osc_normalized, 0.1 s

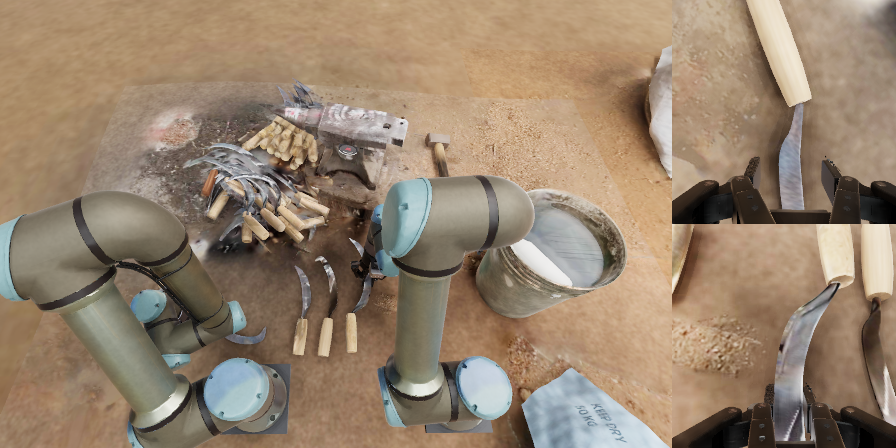R 359 -58 87, -24 11 -96, 5 99 11, 26. L 246 474 88, 22 -5 -97, 69 -70 19, 58. Camera -87 48 1197, 52 0 -86, -1 -100 0

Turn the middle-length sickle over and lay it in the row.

[0.001, -0.001, -0.021, 0.000, 0.000, 0.000, 1.00, 0.005, -0.002, -0.041, 0.000, 0.000, 0.000, -0.32]
